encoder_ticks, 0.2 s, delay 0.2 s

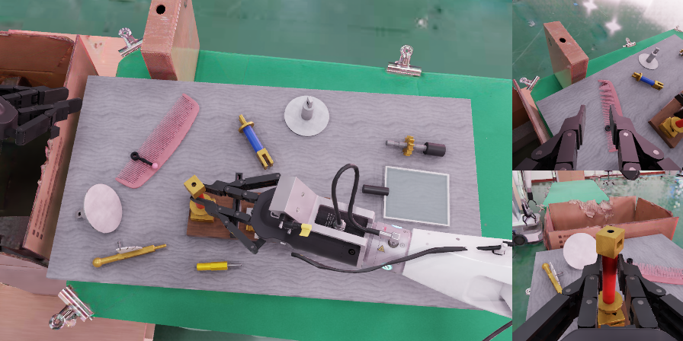R joints -109 54 101 58 -12 -51 -31, 442 99 287, 25 95 -17, 97 -25 -1, 16. L joints 49 -26 -51 -57 16 55 -19, 547 296 347, 56 -55 -62, -58 -79 18, 27. Camera 232 3 990, 34 3 -94, 8 -100 0
813,2661,3203,2707,1915,1464,1690,16,2607,1756,1470,1398,2229,2669,1833,27

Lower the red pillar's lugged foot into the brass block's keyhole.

812,2662,3201,2705,1913,1468,1690,0,2607,1756,1470,1398,2229,2669,1833,28
